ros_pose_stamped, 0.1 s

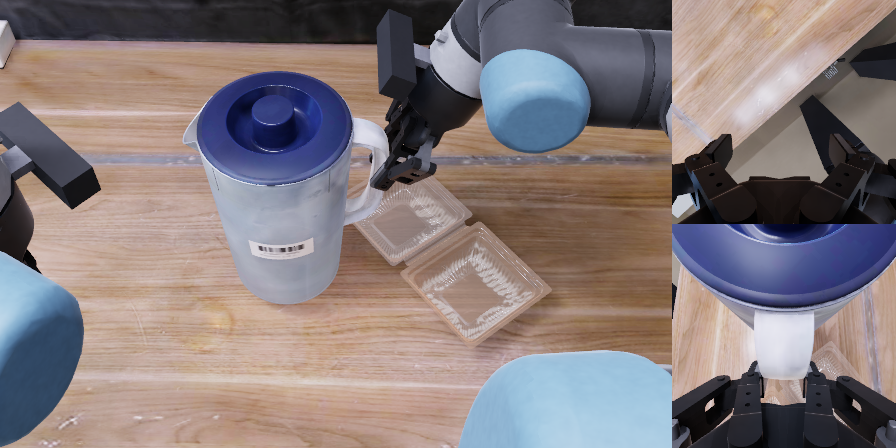R 564 -50 234, 0 42 -91, 100 0 0, 28. L 330 254 316, 0 1 -100, -68 -74 -1, 85. Camera 26 -3 862, 59 1 -81, 1 -100 0
right_pose: {position: {x: 0.5636, y: -0.0496, z: 0.2337}, orientation: {x: -0.689, y: -0.692, z: -0.154, w: 0.153}}
right_gripper: {position: 0.0276}
left_pose: {position: {x: 0.3296, y: 0.2540, z: 0.3162}, orientation: {x: -0.932, y: 0.363, z: 0.000, w: 0.004}}
left_gripper: {position: 0.0849}

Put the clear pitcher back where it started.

right_pose: {position: {x: 0.6018, y: -0.0208, z: 0.2334}, orientation: {x: -0.688, y: -0.692, z: -0.155, w: 0.153}}
right_gripper: {position: 0.0000}
left_pose: {position: {x: 0.3296, y: 0.2540, z: 0.3161}, orientation: {x: -0.932, y: 0.363, z: 0.000, w: 0.004}}
